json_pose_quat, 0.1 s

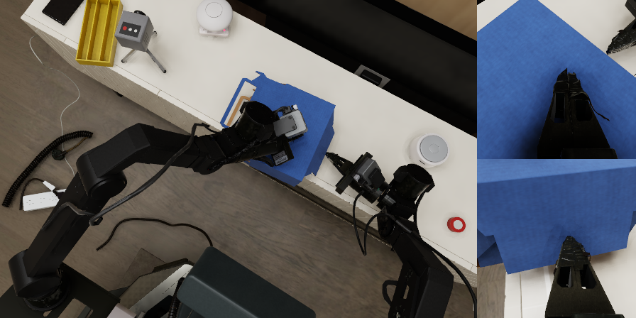R 521 -61 58, 20 97 -17, 98 -20 1, 0. L 513 22 111, 65 -55 -53, -65 -76 -1, 0. Camera 277 43 869, 15 9 -98, 51 -86 0
{"right": {"position": [0.521, -0.061, 0.058], "rotation": [0.403, -0.589, -0.489, -0.501], "gripper": 0.000}, "left": {"position": [0.513, 0.022, 0.111], "rotation": [0.164, 0.818, -0.307, 0.458], "gripper": 0.000}}

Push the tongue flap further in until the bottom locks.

{"right": {"position": [0.520, -0.048, 0.052], "rotation": [0.413, -0.583, -0.497, -0.492]}, "left": {"position": [0.499, 0.017, 0.098], "rotation": [0.169, 0.825, -0.317, 0.437]}}
